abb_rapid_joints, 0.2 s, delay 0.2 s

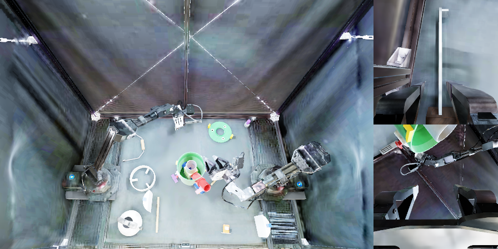R joints 27 -13 34 -81 80 151, 54 -108 301, 82 54 -21, -30 71 63, 62. L joints 45 42 -19 -18 48 44, 381 13 23, 7 -40 -91, -99 -17 0, 28. Camera -248 10 1228, 45 -1 -89, 0 -100 1
T_ROB_R: MoveAbsJ [26.6,-12.7,34.2,-81.1,79.7,151.4], vmax, fine, tool0;
T_ROB_R: g_MoveTo 61.8;
T_ROB_L: MoveAbsJ [45.4,42.3,-19.4,-18.1,47.8,44.0], vmax, fine, tool0;
T_ROB_L: g_MoveTo 28.1;

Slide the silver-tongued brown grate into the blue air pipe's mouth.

T_ROB_L: MoveAbsJ [44.0,39.2,-13.9,-19.8,43.8,44.6], vmax, fine, tool0;
T_ROB_L: g_MoveTo 13.1;
